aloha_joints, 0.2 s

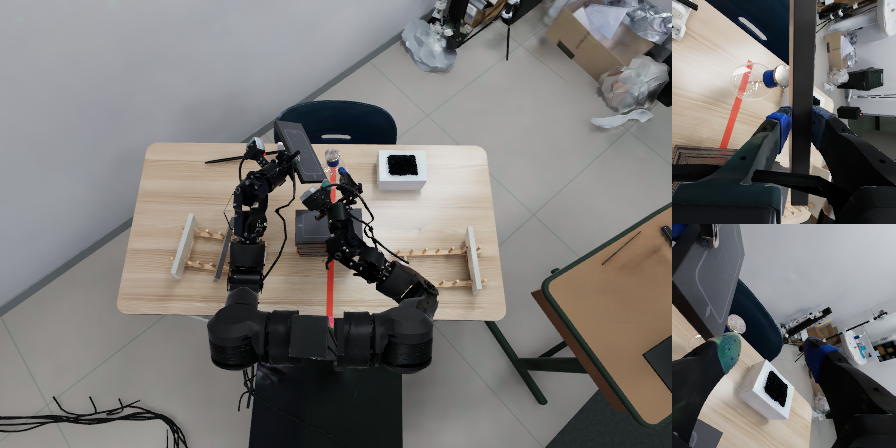R joints 31 18 -53 105 -23 -11 -58, 402 -15 324, 97 13 -19, 22 -64 73, 51. L joints -41 -9 7 83 -51 39 62, 461 90 298, 71 -39 -58, 23 -65 72, 13. Camera -37 -37 1210, 33 1 -94, 1 -100 -1
[-0.710, -0.154, 0.125, 1.444, -0.889, 0.674, 1.089, 0.14, 0.542, 0.312, -0.928, 1.841, -0.403, -0.187, -1.013, 0.54]

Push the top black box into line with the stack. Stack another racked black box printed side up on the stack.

[-0.718, -0.152, 0.124, 1.440, -0.888, 0.679, 1.085, 0.00, 0.542, 0.311, -0.928, 1.840, -0.403, -0.186, -1.013, 0.54]
